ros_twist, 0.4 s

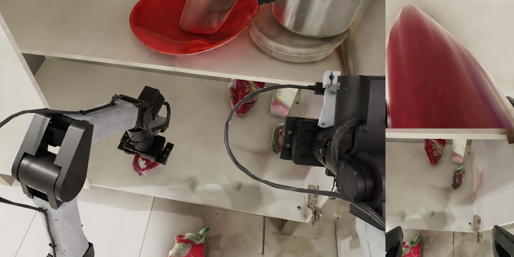R 239 -201 600, 72 5 -70, 6 -100 0, 81. L 346 157 247, 11 -2 -99, -20 -98 0, 98. Camera -93 -54 1031, 58 11 -81, 18 -98 0

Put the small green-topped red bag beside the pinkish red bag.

right_twist: {linear: {x: 0.000, y: 0.000, z: 0.000}, angular: {x: 0.00, y: 0.00, z: 0.00}}
right_gripper: {position: 0.082}
left_twist: {linear: {x: 0.000, y: -0.001, z: 0.000}, angular: {x: -0.09, y: -0.49, z: 0.00}}
left_gripper: {position: 0.098}
